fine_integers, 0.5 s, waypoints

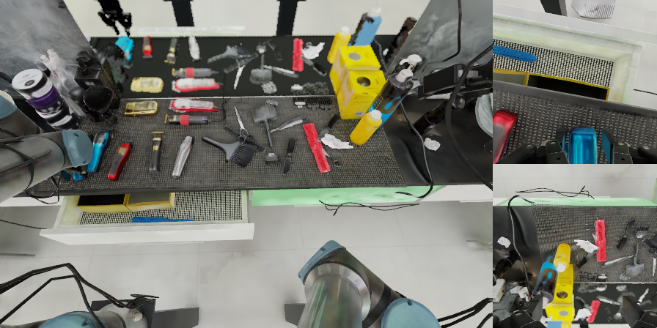R 378 -375 421, 50 -1 -87, 1 100 -1, 88. L 427 503 42, 0 0 -100, -17 99 0, 46. Camera 62 -6 747, 48 -3 -87, -4 -100 1
37751,-37464,42128,98,26194,-124,8760,42656,50321,4161,-2703,31288,19,4570

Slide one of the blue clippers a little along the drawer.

37751,-37464,42129,98,26194,-124,8760,42444,50222,1827,-2830,31286,19,592
